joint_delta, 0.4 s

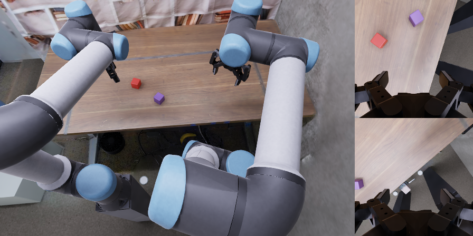R joints -203 -117 117 -88 -89 19, 322 -240 312, -2 2 -100, -67 -74 0, 85. L joints -197 -93 110 -104 -101 57, 449 203 242, -11 -16 -98, -95 -26 15, 85. Camera -177 -26 946, 48 -2 -88, -9 -100 -2

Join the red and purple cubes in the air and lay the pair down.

L537650462404429749500
